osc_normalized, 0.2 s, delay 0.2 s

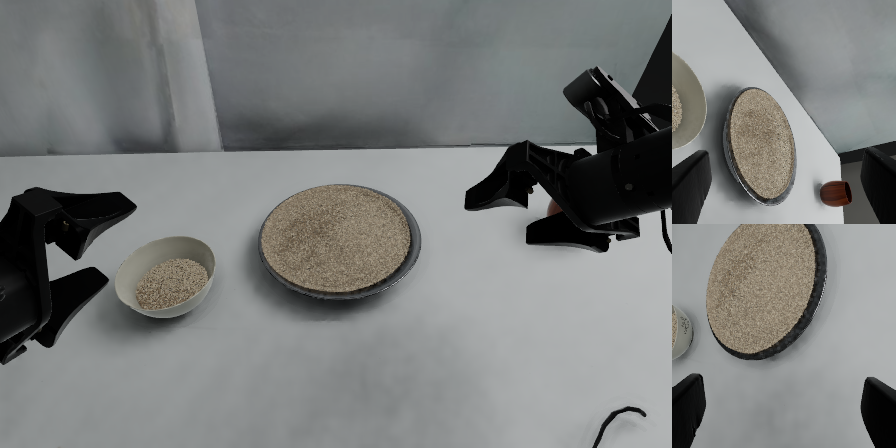R 347 -180 189, 43 56 -71, 7 -81 -59, 86. L 278 194 222, 87 -35 -34, 12 -51 85, 85. Camera 12 -18 494, 73 2 -69, 1 -100 -2

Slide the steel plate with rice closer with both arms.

[0.134, -0.009, -0.114, 0.098, 0.092, -0.018, -0.71, 0.057, -0.112, -0.087, -0.086, 0.109, 0.046, -0.71]
